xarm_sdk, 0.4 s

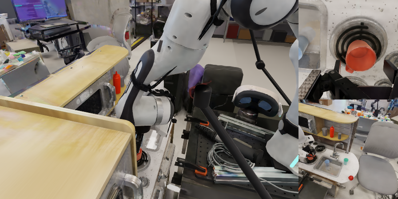R 554 45 147, 18 5 -98, -18 98 1, 74. Camera 312 586 747, 28 -81 -52, -95 -32 0
arm.set_servo_cartesian([553.6, 45.3, 147.0, 179.2, 10.7, -169.5])
arm.set_gripper_position(718)

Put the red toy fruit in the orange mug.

arm.set_servo_cartesian([546.3, -46.1, 168.7, 179.8, 8.2, -174.8])
arm.set_gripper_position(642)
